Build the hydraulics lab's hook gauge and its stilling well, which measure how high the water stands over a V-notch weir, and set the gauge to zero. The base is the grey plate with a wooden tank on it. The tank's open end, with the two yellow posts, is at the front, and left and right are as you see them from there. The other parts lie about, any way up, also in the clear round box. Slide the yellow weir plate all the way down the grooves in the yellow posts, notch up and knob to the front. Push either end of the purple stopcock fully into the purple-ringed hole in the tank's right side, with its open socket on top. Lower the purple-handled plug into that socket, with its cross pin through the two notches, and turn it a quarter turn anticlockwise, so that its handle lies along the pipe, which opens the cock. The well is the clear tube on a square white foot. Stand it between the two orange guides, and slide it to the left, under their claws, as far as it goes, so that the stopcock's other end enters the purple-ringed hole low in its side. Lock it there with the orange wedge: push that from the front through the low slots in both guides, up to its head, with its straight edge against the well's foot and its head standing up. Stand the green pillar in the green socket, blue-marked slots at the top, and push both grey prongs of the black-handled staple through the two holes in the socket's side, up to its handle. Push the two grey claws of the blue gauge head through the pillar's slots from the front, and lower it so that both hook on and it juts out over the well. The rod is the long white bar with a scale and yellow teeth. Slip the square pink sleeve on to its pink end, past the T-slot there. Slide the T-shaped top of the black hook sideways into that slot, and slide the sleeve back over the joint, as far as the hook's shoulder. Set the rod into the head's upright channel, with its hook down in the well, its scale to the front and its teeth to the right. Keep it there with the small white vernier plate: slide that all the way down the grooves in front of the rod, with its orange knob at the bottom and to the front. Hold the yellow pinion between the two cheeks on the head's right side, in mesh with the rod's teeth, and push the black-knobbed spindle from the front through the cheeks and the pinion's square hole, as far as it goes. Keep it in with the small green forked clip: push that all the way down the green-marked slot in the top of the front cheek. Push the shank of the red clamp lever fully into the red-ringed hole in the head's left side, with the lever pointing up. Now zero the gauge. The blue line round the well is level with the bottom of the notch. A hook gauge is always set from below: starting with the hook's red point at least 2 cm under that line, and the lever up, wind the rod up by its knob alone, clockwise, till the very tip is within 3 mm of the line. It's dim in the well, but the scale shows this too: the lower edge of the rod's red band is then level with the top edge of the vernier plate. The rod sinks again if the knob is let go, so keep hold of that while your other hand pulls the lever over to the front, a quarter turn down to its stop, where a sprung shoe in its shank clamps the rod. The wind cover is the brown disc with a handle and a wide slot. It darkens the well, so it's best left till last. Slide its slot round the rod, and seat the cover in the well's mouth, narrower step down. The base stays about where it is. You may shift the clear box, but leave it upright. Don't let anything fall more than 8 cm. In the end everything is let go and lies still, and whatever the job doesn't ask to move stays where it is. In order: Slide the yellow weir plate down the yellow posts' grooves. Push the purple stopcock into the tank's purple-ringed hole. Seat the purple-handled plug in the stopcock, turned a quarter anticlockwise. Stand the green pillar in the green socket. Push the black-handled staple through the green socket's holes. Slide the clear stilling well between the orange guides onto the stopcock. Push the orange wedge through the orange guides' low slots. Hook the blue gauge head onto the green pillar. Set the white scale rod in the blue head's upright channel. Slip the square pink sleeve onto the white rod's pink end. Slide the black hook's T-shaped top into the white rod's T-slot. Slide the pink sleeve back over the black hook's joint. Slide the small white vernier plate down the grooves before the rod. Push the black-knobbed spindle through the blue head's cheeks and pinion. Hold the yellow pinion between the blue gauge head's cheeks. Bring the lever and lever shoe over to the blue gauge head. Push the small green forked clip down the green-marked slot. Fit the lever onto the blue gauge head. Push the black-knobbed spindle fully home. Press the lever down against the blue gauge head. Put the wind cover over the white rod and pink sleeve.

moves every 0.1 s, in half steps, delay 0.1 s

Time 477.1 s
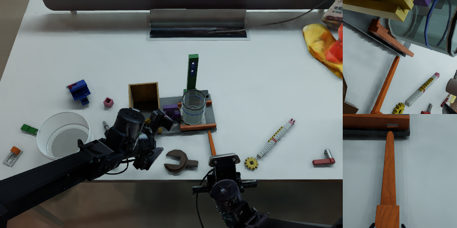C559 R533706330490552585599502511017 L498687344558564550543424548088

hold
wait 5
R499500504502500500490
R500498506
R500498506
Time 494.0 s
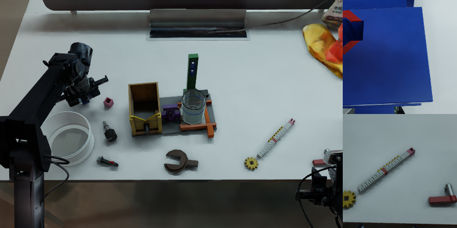C559 R584663312498558582600501501034 L428707386485596523587502549024

L500460500
L500454508506500499490
L499460511508500498490
L499470511508500500490
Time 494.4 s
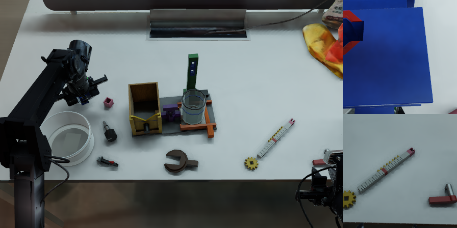C559 R584663312498558582600501501034 L428704384486597520587503549024

L498476509508500500490
L499476511508500500490
L499474513510500499490
L500472515511500501490
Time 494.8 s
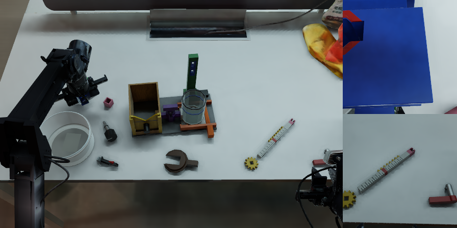C559 R584663312498558582600501501034 L429704384486597519587503548024

L499474513508500500490
L498480509506500500490
L499490502
L498496500
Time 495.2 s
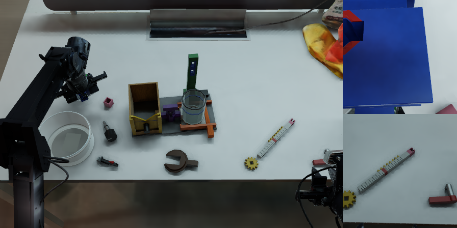C559 R584663312498558582600501501034 L429701385487596523588501548024

hold
hold
hold
L505478497503500495490
L513454495506500490490
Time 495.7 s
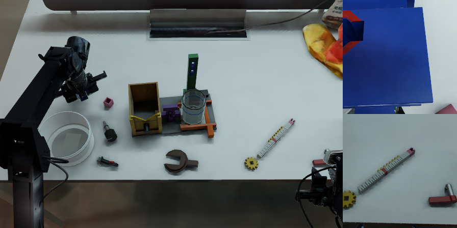C559 R584663312498558582600501501034 L428701385486596523587501548024

L532438488510500483490
L546436480511498479490
L552444478513498476490
L565452479514500474490
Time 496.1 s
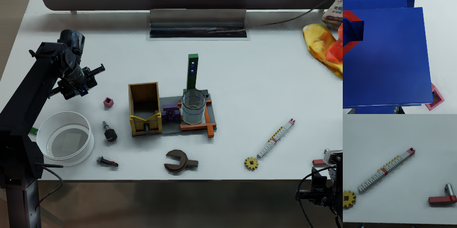C559 R584663312498558582600501501034 L432690383494595529587490549024

L569454478516500473490
L571454480515498471490
L547470490512498481490
L549474490511498479490
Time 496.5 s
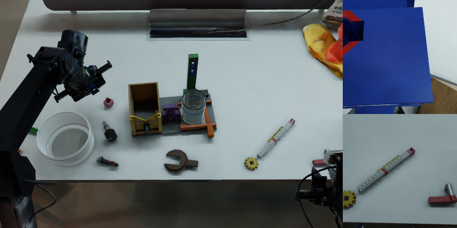C559 R584663312498558582600501501034 L443681378507592538584474548024

L560472483514498474490
L563464482515498471490
L574460483519500468490
L576464483521500468490
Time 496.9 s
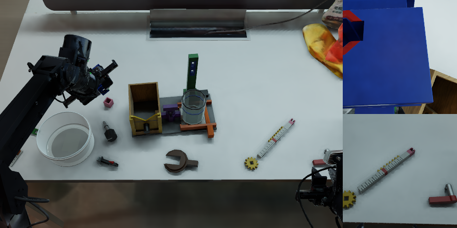C559 R584663312498558582600501501034 L452676375518587545579460546024

L566470485517500471490
L569466487519500468490
L572466484519500468490
L563470486517500471490
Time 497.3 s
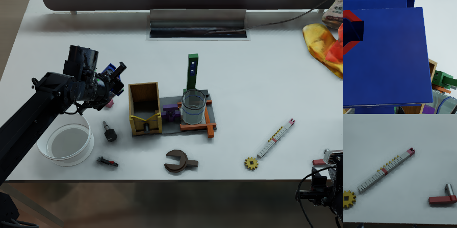C559 R584663312498558582600501501034 L464672370530578554571443542024

R491488513500494500500 L571468486519500468490
R484478527498488500500 L575468485520500466490
R482476527500488500500 L563468488517500471490
R476472535500482502500 L565466490519500470490
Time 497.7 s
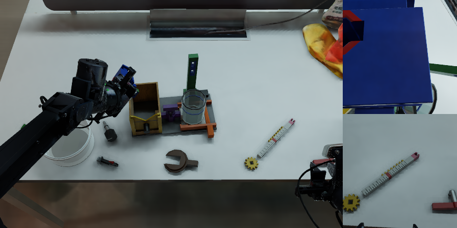C559 R582661315495558581600501506034 L475668366542566562560429536024

R469466547500476502500 L569468487519500470490
R465464550500474502500 L564470486519500470490
R462466553500472502500 L568470485519500470490
R459466558500472502500 L567468487519498470490
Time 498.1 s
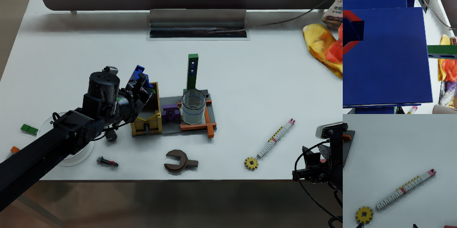C559 R577655323483559579598503519034 L486664363550553568548417529024

R455470559499470502500 L571468486519500470490
R472482536500480502500 L546474493515500478490
R470486535500480502500 L548476492515500478490
R462484545500478502500 L559478489516498475490
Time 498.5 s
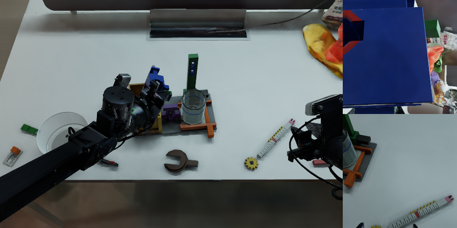C559 R571650333470559575594505534034 L496661360556539573536409521024

R451482560501472504500 L574476483518500473490
R468488537501480504500 L553484489514502480490
R466490537501480504500 L550488494514500480490
R456490546501476504500 L564490490515500478490
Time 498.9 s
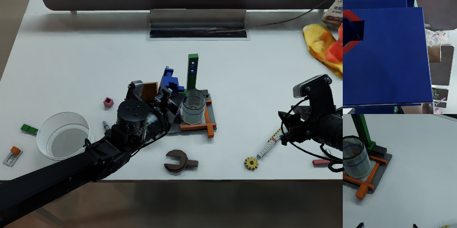C559 R564648342459558570589507546034 L506659357559526576525404514024

R444494557501472504500 L580494484516500473490
R463496534500482502500 L557492488512502481490
R463498532502482501500 L543502499512500481490
R453498541503476503500 L547514505514500480490
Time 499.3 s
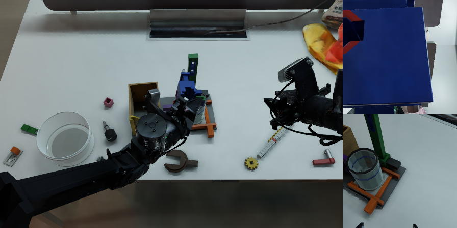C559 R557647351449558564582508557034 L518660355561514578514401507024

R441506552501472506500 L559526504514500480490
R461504533501480504500 L545512497511504485490
R458504529501482504500 L521498509509502487490
R451504533501478506500 L507494521509502487490
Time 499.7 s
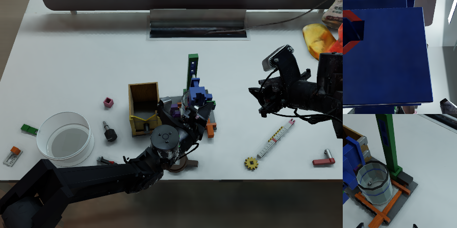C559 R549648359440556557573510567034 L525666355561506579507400502024

R445512537501476506500 L506506523506502490490
R457512527501482504500 L508508516504504493490
R464506520503484503500 L511496512504504493490
R469504514503486503500 L513490509505506495490
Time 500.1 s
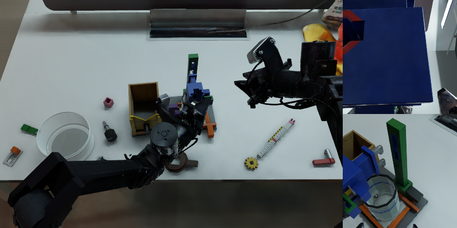C559 R541651366433555550565512575034 L524668360559503580504400501024

R472506513501488504500 L510490508503506495490
R478504510500490502500 L510494506503506497490
R481502507500492502500 L508498506503506497490
R482502502500492502500 L507498504501506498490
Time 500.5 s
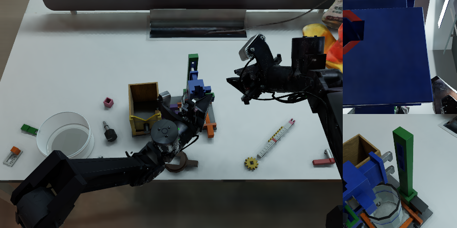C559 R537652369429553546560512579034 L525667362560501580503400500024

R482504502500492502500 L509496502503506497490
R483504504500492502500 L509494504503504497490
R483504504499494502500 L509496504
R488502501 L508496500501506498490
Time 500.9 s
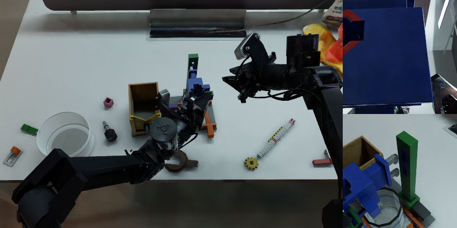C559 R535653371427553544558512581034 L524667363560501580503400500024

R493500496 L510498498501506498490
R497498495 L511498495502506500490
R497498495 L510498498
R497498495 L508498498
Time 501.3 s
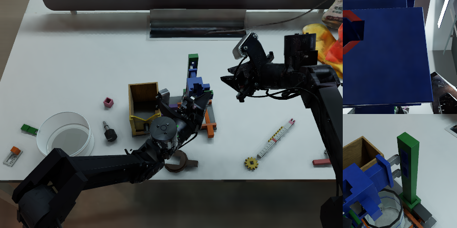C559 R534653371427553543557512581034 L524667364560501580502400500024

R497498495 L508498498
R497498497 L504498499
L502496500
hold
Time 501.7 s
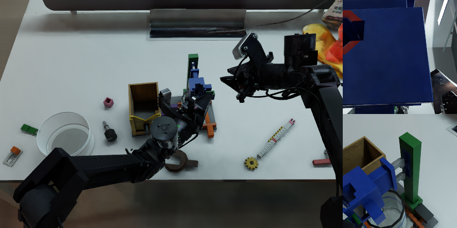C559 R534653371426553543556513582034 L525667363561501579502400499024

hold
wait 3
L499502502
L499504504500502498490
L500502506
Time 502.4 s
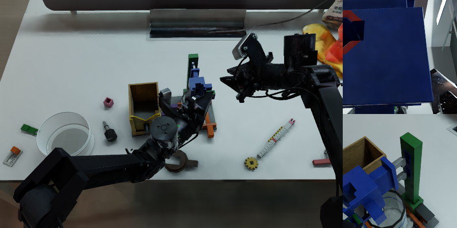C559 R533653370426553542556513582034 L525667363562500579502400499024

L498498507
L500498506
L501502504
L500506502
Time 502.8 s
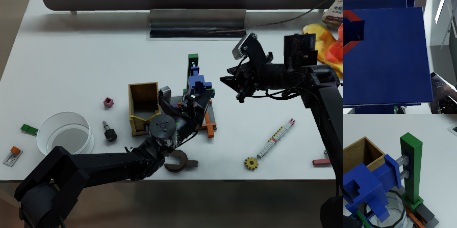C559 R533653370426553542556513582034 L525666365562499578501400498024

L499506502
L499504502
L497500503
L499498502
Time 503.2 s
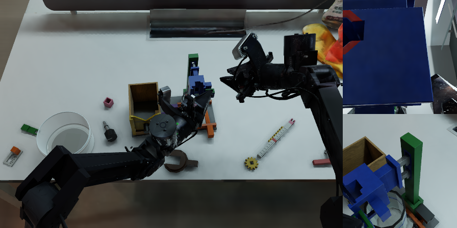C559 R533653370426553542556513582034 L525667365562500578502400498024

L500498502
L503500503
L501504504
L500506506
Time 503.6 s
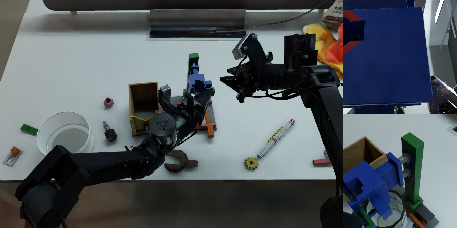C559 R533653370426553542556513582034 L525666366562499578501400498024

L500506508
L501506504
L500504502
L500504500
